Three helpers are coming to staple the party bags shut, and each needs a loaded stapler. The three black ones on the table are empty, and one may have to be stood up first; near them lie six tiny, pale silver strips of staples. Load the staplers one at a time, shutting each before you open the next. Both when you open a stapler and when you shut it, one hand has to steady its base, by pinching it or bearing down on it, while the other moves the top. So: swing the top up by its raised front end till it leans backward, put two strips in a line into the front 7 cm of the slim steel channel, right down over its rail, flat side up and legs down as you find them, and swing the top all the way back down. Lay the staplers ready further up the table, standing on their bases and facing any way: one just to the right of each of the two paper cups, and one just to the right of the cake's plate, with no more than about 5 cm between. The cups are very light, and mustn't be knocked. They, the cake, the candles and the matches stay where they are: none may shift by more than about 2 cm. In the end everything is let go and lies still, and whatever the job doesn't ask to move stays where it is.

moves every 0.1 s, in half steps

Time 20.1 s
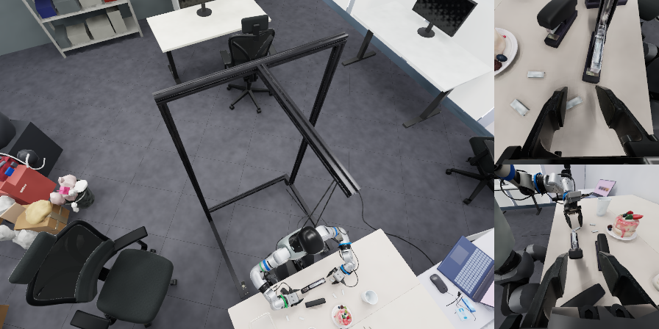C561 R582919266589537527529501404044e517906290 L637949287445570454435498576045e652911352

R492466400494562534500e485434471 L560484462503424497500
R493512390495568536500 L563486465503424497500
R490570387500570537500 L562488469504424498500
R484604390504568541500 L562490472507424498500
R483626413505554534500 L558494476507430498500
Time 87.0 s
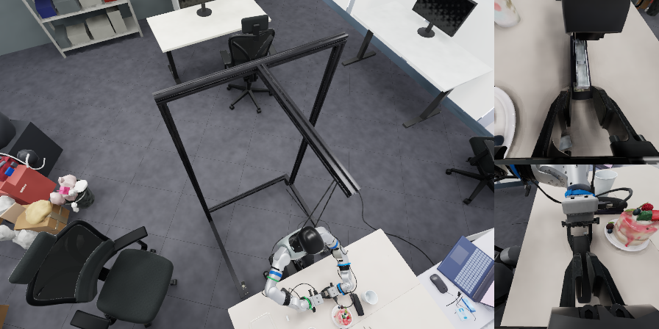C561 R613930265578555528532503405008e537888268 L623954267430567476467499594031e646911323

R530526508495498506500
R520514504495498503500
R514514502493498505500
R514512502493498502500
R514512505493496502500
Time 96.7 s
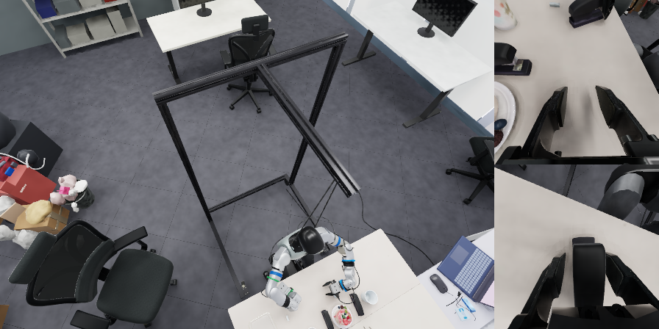C561 R560951271478595523568499573051e538888267 L625948273429568480468495595045e653904328

L503480487490504499500
L502478486490502499500
L503478484490502499500
L502478486490502499500
L502482489492500501500
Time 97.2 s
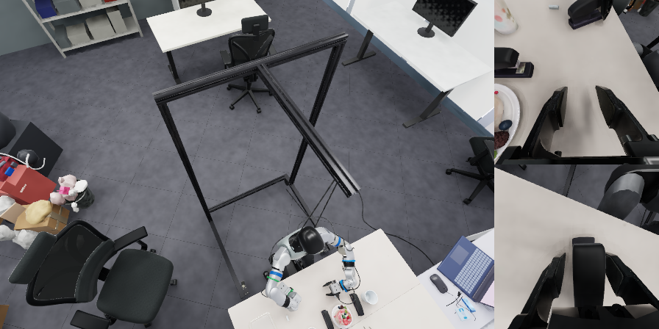C561 R560951271478595523568499573051e538888267 L625946272429567480470497595045e653903328

L502488491
L502492494
L501494496
hold
hold
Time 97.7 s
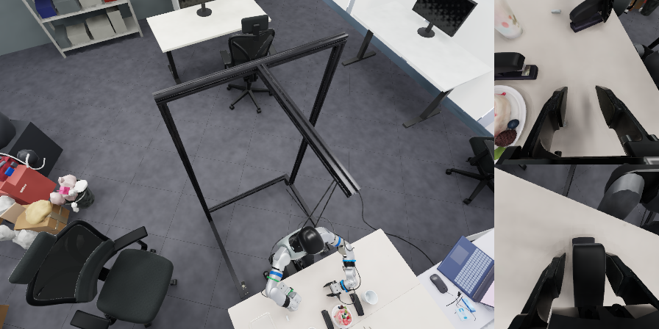C561 R560951271478595523568499573051e538888267 L625945271429567478470499595045e653903328

hold
hold
R500500500498498499466 L509498502
R500500500498498499466 L516498506
R500500500500500500480 L526494510
R498500499500502500488 L532492509
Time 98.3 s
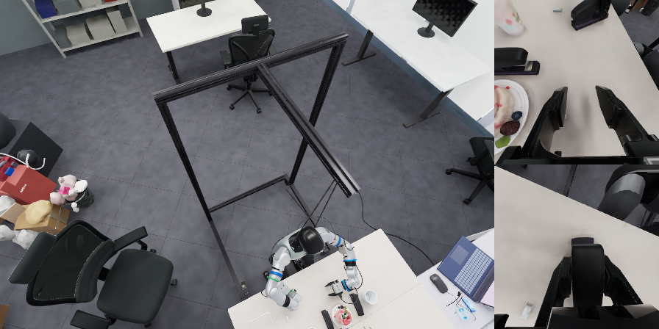C561 R560951271478595522567499574030e538887267 L628944272429567478469499595045e654902328

R504480498500508500488 L538492512
R510462501500514500488 L539492513
R531466501500536500490 L539490513
R547484507503554500490 L536492510
R560496505503566500490 L522498506
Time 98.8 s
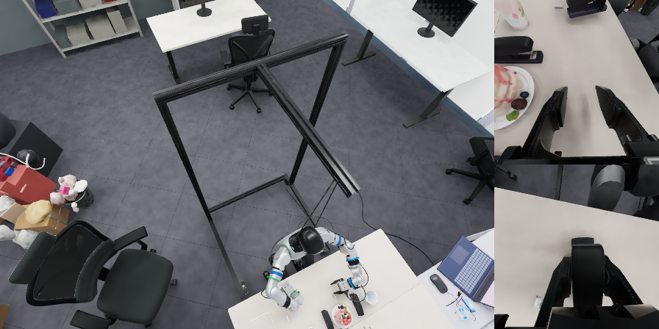C561 R566946271483595526582499557030e538884267 L637943275429567478469499595045e655901329

R564498500503570500490 L509504502
R565498499501572498490 L494508500
R566498497500572500490 L489510498
R568498496500572500490 L489510501e501492496
R568496498500572500490 L492508503e503490497
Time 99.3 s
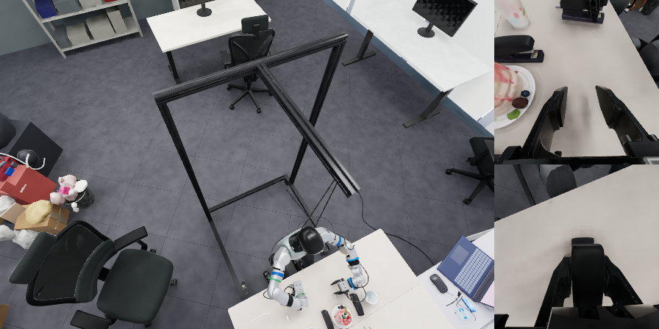C561 R579947271498595532600500506030e541885266 L636943274429567477469499595045e655901328

R568494496498572499490 L493506505
R571494495500572497490 L495506503
R571494495500570497490 L497504503
R569494494498572499490 L499504502
R569492494498572499490
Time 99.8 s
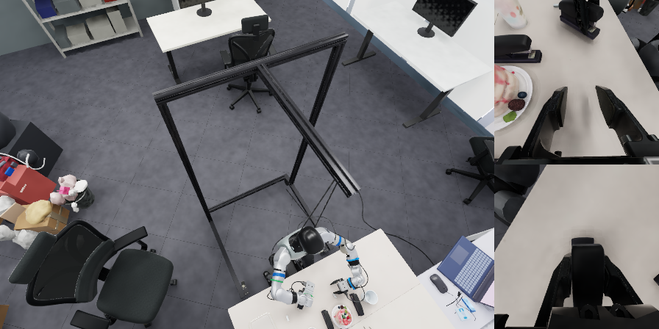C561 R593948272513595529589501454030e546887265 L636944275429567478470498595045e655900328

R569492491497572497490
R567492490497570497490
R565492490498570499490
R562492490498568499490
R556492488498568499490
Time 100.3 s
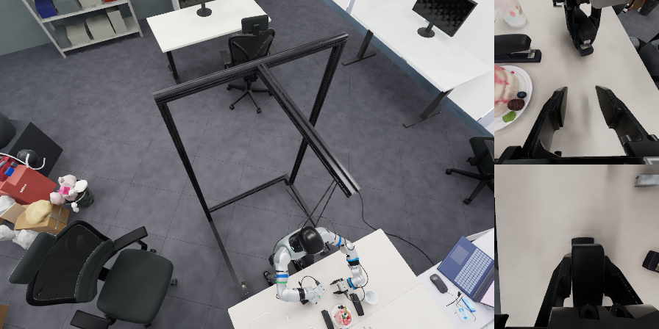C561 R608948271525595517554501416030e556891266 L636944275429567479470498595045e655900328

R547496488498558499490
R539498489498548499490
R526508488498530499490 Le503488497
R518516492498516499490 Le503488497
R511510494498506499490
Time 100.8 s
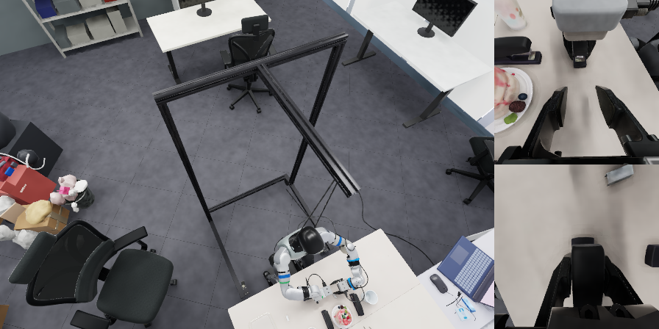C561 R614951270528595510530501405030e562897268 L635944275428567479471498596045e655899328

R508502497 L503504503
R504500498
R506500500
R504500498
R504500498
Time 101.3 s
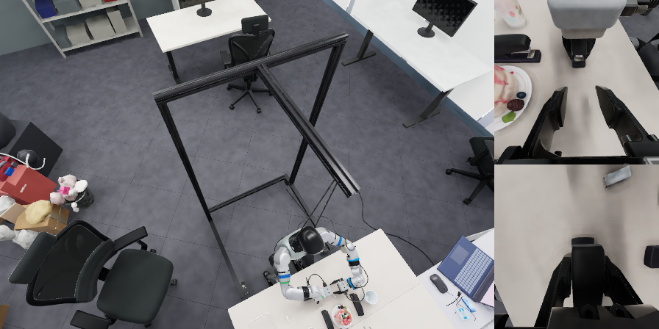C561 R614951270528595510529501404030e563897268 L636944275429567479470498595045e655899328

R504500501
R504500501
R506500500
R504500498
hold
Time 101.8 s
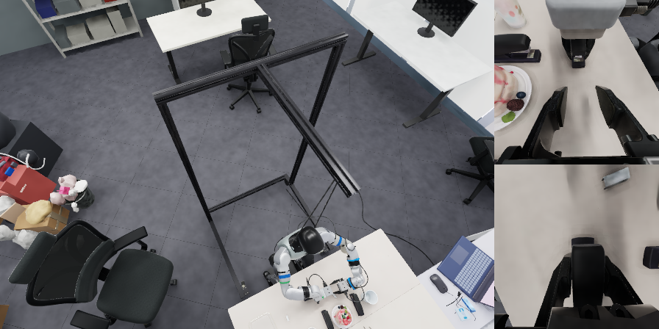C561 R615951270529595510529501404030e563897268 L636944275429567479470498595045e655899328

hold
hold
hold
hold
R500500500498500499517
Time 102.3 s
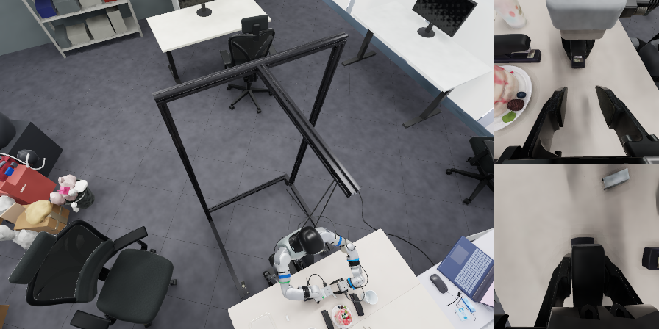C561 R615951270529595509530500404032e563897268 L636944275429567479470498595045e655899328

R500500500500500500517
R500500503500500500511
hold
hold
hold
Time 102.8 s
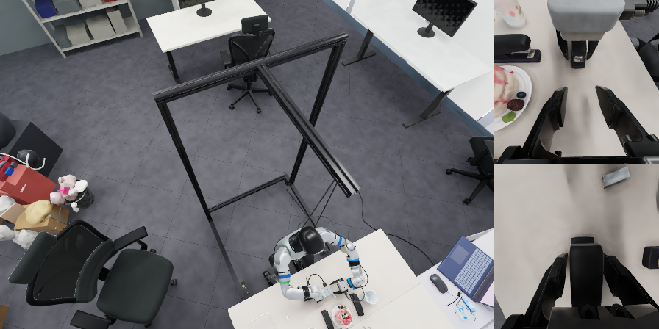C561 R615951270529595509529500404046e562897268 L636944275429567479470498595045e655899328

R502494501504500490500 L487504497
R500490500507500480500 L473510492
R500482500511500467500 L454518486
R504476501512498460500 L441528483
R510470504512498452500 L437532484
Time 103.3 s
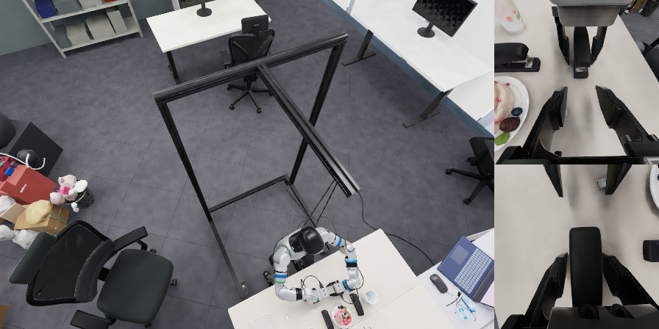C561 R613950269545588514528501404046e552900268 L628946271428566478469499595045e654900326

R513466503512496450500 L441534485
R511466502511498454500 L451534489
R511466502510498458500 L458536493
R510472501508498467500 L471530496
R507476498507498471500 L479526497
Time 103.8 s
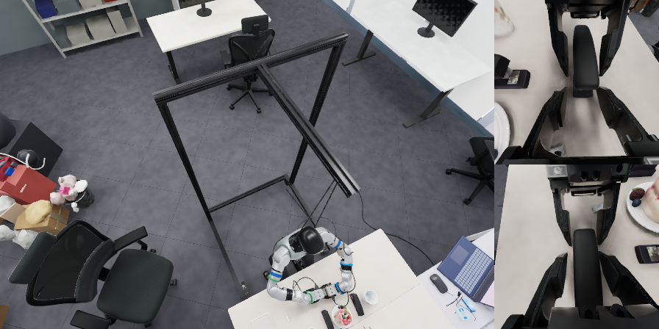C561 R613946270568570522529502404046e541903271 L618952268428566478470499595045e651903323

R505484497502498483500 L489518501
R502492494499500492500 L493512502
R501496496 L496508505
R500496494 L496508505
R498498496 L496506505
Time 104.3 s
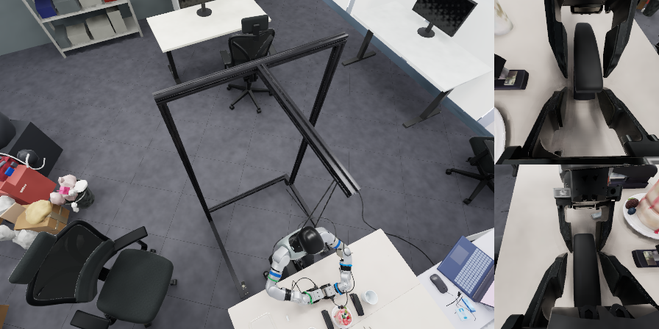C561 R614944270571566522529501404046e539903271 L618953268429566478469499595045e650904322

R498498496 L496506505
L496506505
L497504503
hold
hold
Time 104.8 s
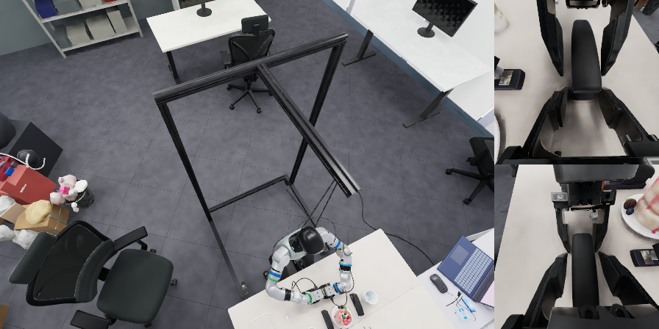C561 R614944269572566522529500404046e539903271 L617954269429567479470498595045e650904323

hold
R500500500500500500476 L500500500500500500473
R500500500500500500476 L500500500500500500473
R500500500500500500488 L500502500500500500485
L500502500500500500488
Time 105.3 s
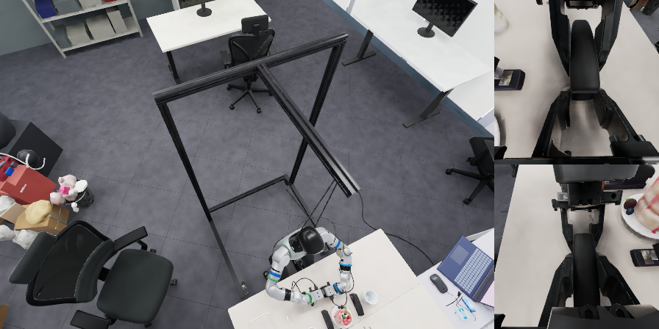C561 R614944269572566522529500404027e539903272 L617954269429567478470498595031e650904322

R496480499501500496500 L500502500500500500488
R490460496504500490500 L500502500502500501488
R481446497505500486506
R481440497505498483500 L509504502
R475444492505500483500 L508502499
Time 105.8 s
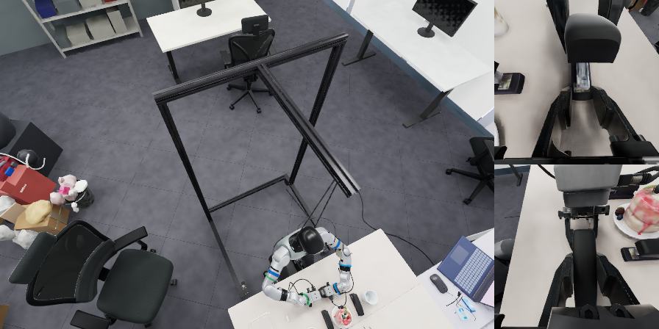C561 R609937268576561523529501404027e533900272 L616954268428566479471499596031e649905322

R471448491505500483500 L508502499
R465452488505500483500 L506502500
R462458485503498484500 L504500498
R459466486503498484500
R456470483503500481500
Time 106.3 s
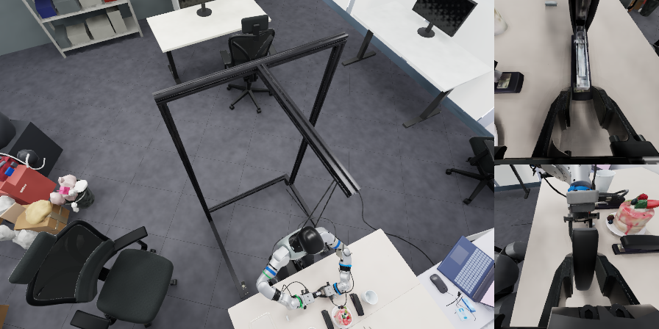C561 R600930266582551525529501404027e525896276 L617954269428566479471498596031e650905322

R453478480503500481500
R452484479505500483500
R452494479503500484500
R450500478503502484500
R453508480503502484500
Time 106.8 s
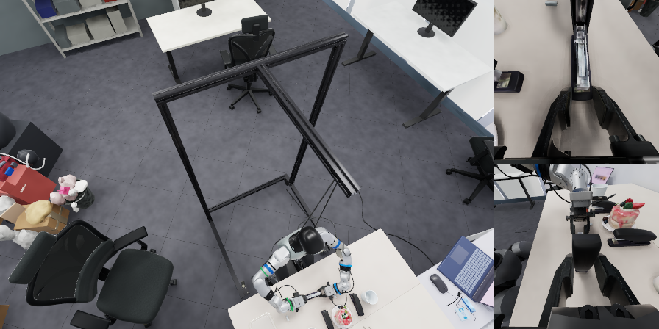C561 R589929262587540527529501404027e520895280 L617954269428566479471498596031e650905322

R461510481503502487500
R468510485504502490500
R478508489
R481508491
R484510491503502497500
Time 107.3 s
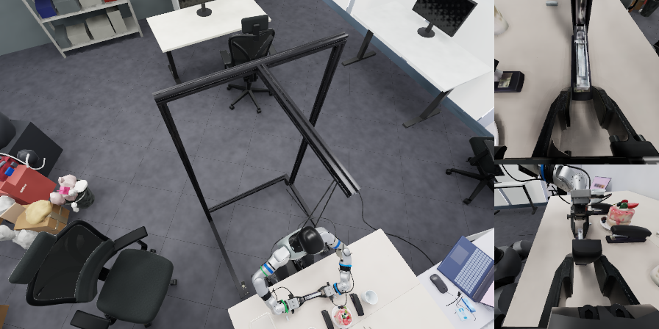C561 R585931261590534528530500405026e519898282 L617954268428566479470498595031e650905322

R483512493
R483514493503502497500
R481514494503502497500
R481514494
R481514494503504500500
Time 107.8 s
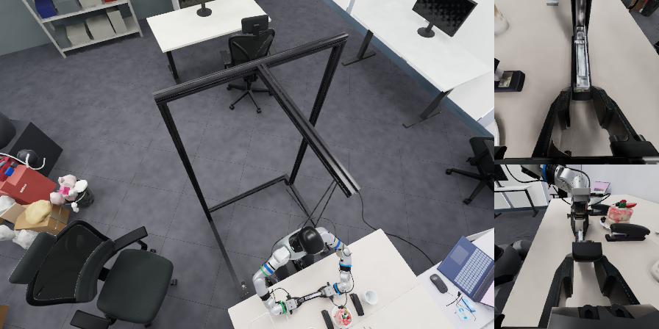C561 R582933260591530529530499405027e520901282 L617954268428566479470498595031e650905322

R486510495
R490506496
R494502498
R494502498
R494502498
R494502498
R496502499
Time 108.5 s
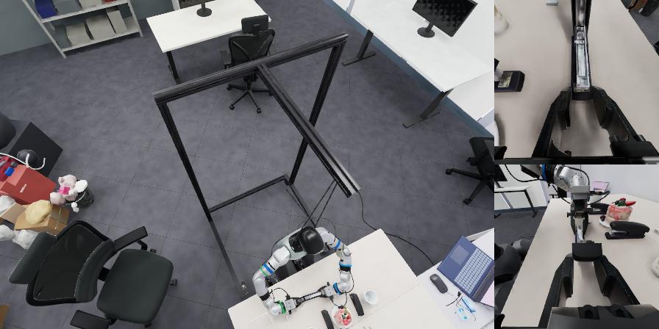C561 R581934260591530528529500404026e520901282 L617954269428566479470498595031e650905322

R497502497
R497502497
R497502497
hold
hold
hold
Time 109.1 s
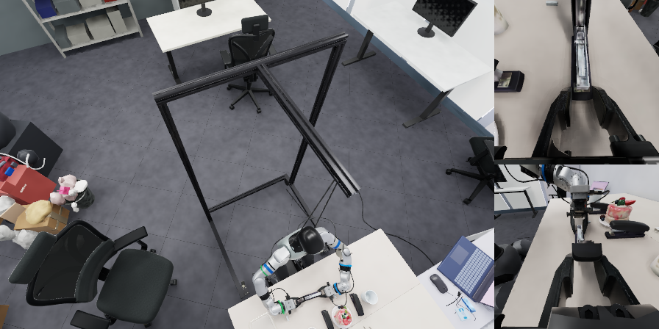C561 R581934260591530528529501404027e520901282 L617954269428566479470498595031e650904322

R498500499500500500518 L502502501498500499516
R498500499500500500518 L500500500498500499516
R506496505500498497511 L494498500499502502511
R508496507 L489498501
R506496505 L490500502
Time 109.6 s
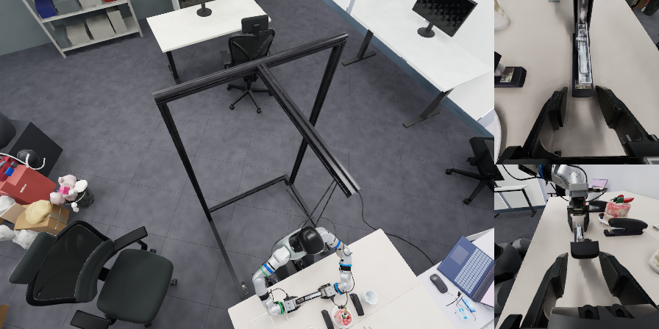C561 R580934259591532527528501404044e520901282 L618954268429567478469498595045e650904323

R503498503 L493500502
L494500500
R486482495 L512480505500496500500
R468464491 L529462509500492500500
R458460482499512504500 L534458506499466502500
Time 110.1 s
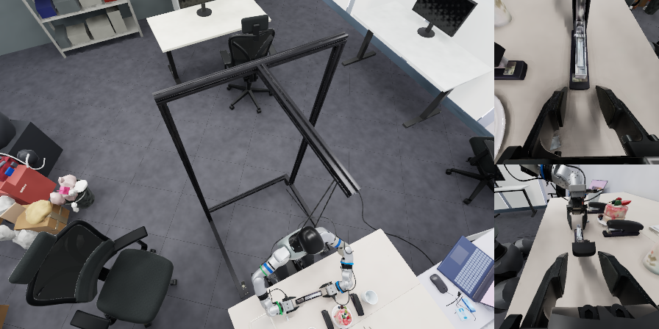C561 R577931258591532526527501404044e518897283 L622952270431569476465497593045e652903326

R457464476498526509500 L527462497497442503500
R468488472497548516500 L521472494497426503500
R481506470497564521500 L515478492497420503500
R491518471500572524500 L516482490497418503500
R492520469502574525500 L521482492499416502500
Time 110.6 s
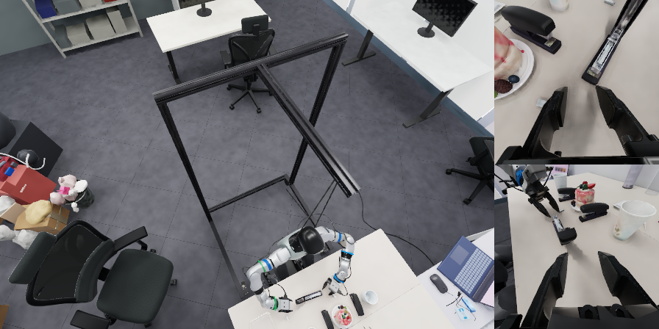C561 R570931252587548488486500401044e512882288 L627949271456569442419498559045e657902339

R489526470507576525500 L524482491497416500500
R484532473512578526500 L527482494498416499500e480546520
R479538476517578526500 L528482495498418499500e471558509
R473540479520578528500 L532480496498416499500
R473538479524576527500 L540482497498416499500
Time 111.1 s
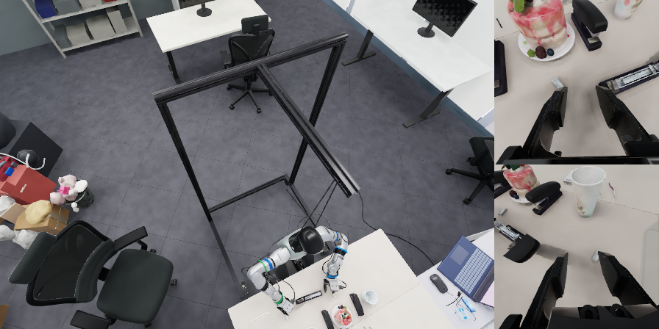C561 R568936245556564448432501427044e513878287 L632948270501569428400499498045e651912341

R473538482526576525500 L534488501500416500500
R472540483528570522500 L536492502498420499500
R469538486528564519500 L533496505501424498500
R472542486521546516500 L531508504501442498500
R478544486514532512500e518558492 L525518498501460498500
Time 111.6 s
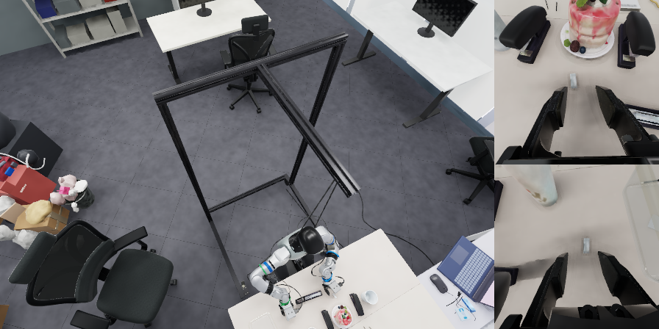C561 R565944241522579443406502465044e516890283 L636948270536570438415498448045e641921336

R485528490506516508500e510540498 L523514499500480494500
R488508487500508506500 L508508499500492497500
R489496488495502506500
R495498493
R500496494
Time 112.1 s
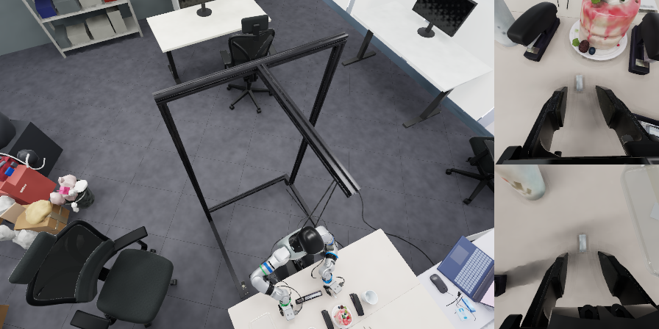C561 R564947240517581445404500470044e517894283 L638949270541570441418499442045e640922335

R500496494
R501496496
hold
hold
hold
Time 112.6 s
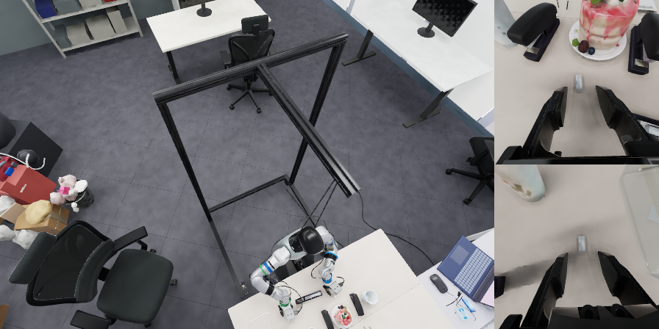C561 R564946239517581444405499470044e517895283 L638949270541569441418499442045e640922335

hold
hold
R501512493500500500480 L503512497500500500480
R505524486501500498480 L507526492500500500480
R500530484502500501490 L509530492501500498489
R495528490 L507526495
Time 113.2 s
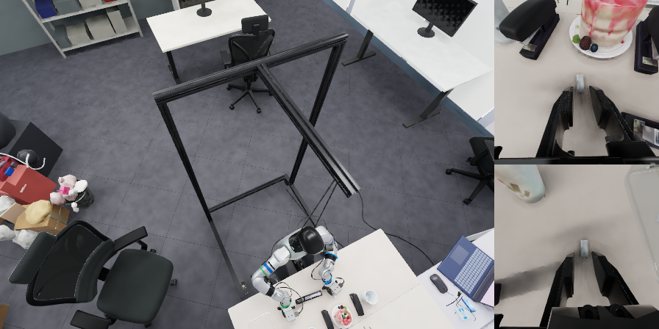C561 R565949237518580443405500470025e518897282 L639953269542569441418500442026e639922336

R494518498 L504516498
R496510499e500514506 L501508498
R497504500e500510506
R496502499
R493502502
